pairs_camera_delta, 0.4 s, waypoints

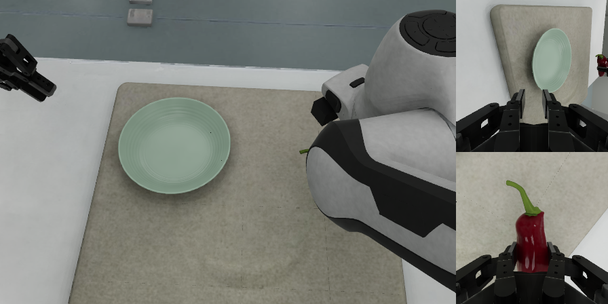R 185 49 689, 0 47 88, 86 -44 24, 38. L -294 -100 710, 67 51 53, 69 -19 -70, 24. Camera 757, 0 -50 -87

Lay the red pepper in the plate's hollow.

R: position x=-177 y=-64 z=+27 rotation rx=+2.8 ry=-1.4 rz=+2.5 grip=-38 | L: position x=+0 y=+0 z=+0 grip=+1
